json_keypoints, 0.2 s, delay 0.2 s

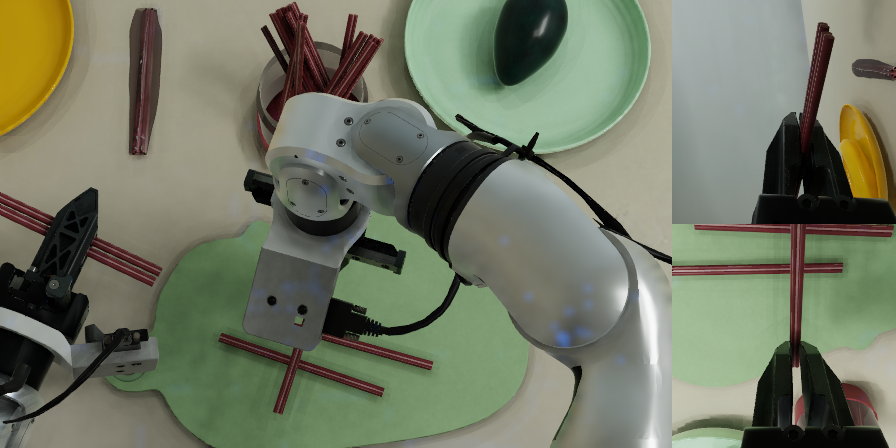R 295 0 57, -5 1 -100, 30 96 0, 5. L 321 163 105, 94 -35 -1, 7 22 -97, 2. Camera 26 -20 833, 36 2 -93, 0 -100 -2
{"right": {"points": [300.7, -1.2, 176.7, 291.2, -12.1, 56.9, 298.7, 12.0, 56.7]}, "left": {"points": [208.3, 204.9, 106.2, 321.4, 165.1, 93.7, 319.9, 160.3, 115.5]}}

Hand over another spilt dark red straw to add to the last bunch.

{"right": {"points": [319.0, -25.5, 201.2, 304.0, -19.8, 81.9, 320.2, -8.1, 82.0]}, "left": {"points": [208.1, 204.8, 106.1, 321.1, 164.8, 94.7, 319.7, 160.5, 114.2]}}
